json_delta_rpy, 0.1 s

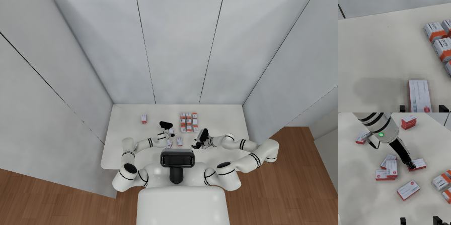R 290 -149 158, 26 48 -84, 88 -47 0, 48. L 415 41 50, 48 -12 -87, -26 -97 -1, 59. Camera -159 16 1396, 50 2 -87, -1 -100 -2

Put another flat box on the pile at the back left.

{"right": {"grip": 0.84}, "left": {"position": {"x": 7.9, "y": -1.9, "z": -6.9}}}
